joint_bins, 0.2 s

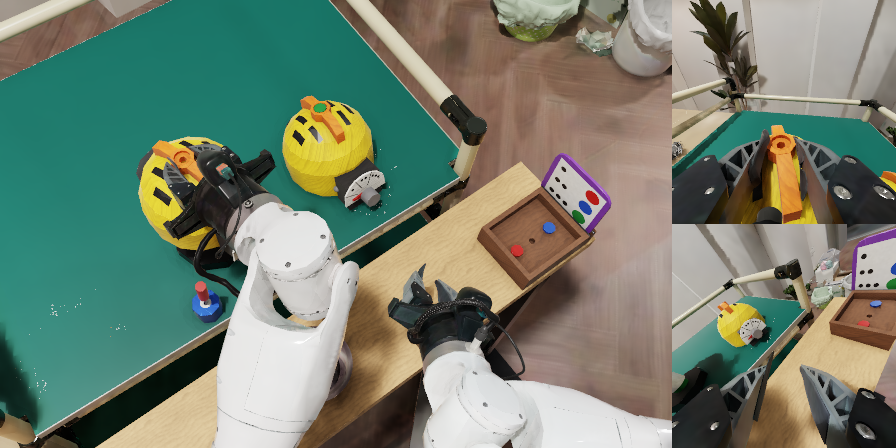R joints -101 -62 48 -128 47 -14 -85, 359 -191 82, 75 -39 -53, -63 -65 -42, 40. L joints 53 -87 -45 -90 -49 31 67, 610 23 231, 93 13 -34, 15 -99 1, 31. Camera 141 101 964, 36 -23 -90, -54 -84 0

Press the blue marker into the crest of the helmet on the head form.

106 131 175 112 163 171 132 94 131 127 127 130 132 126 125 0
